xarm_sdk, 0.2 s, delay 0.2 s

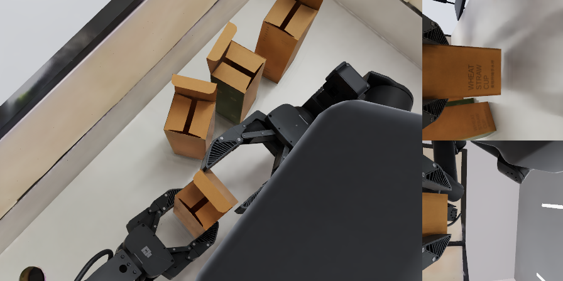R 172 -17 287, 10 93 35, 99 -11 1, 65. L 176 25 114, -9 -81 -57, 99 -10 -1, 66. Camera 148 27 856, 13 -14 -98, -73 -68 0
right.set_servo_cartesian([171.9, -17.2, 286.9, 1.6, -69.5, -97.8])
right.set_gripper_position(508)
left.set_servo_cartesian([176.0, 24.7, 113.8, -179.4, 55.0, 84.5])
left.set_gripper_position(520)

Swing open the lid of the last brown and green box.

right.set_servo_cartesian([169.0, -29.0, 285.4, 0.8, -61.2, -96.8])
right.set_gripper_position(474)
left.set_servo_cartesian([176.0, 24.6, 114.2, -179.5, 55.1, 84.4])
left.set_gripper_position(435)
